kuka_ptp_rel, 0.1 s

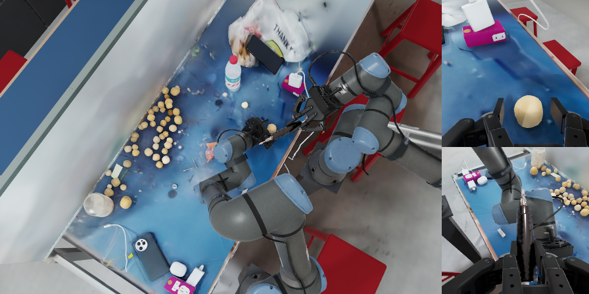R joints -87 -28 -139 -71 128 -45, 199 -238 333, 38 64 -67, 85 -52 0, 24. L joints -123 -126 -120 -10 36 71, 276 -307 31, -31 -76 -57, -93 37 0, 59. Camera 199 181 1413, 15 -22 -96, -86 -51 -2

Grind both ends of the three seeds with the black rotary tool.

R: GRIP(0.2)
L: PTP_REL {A1 -0.04, A2 -0.06, A3 -0.01, A4 0.17, A5 0.01, A6 -0.07}
L: GRIP(57.9)
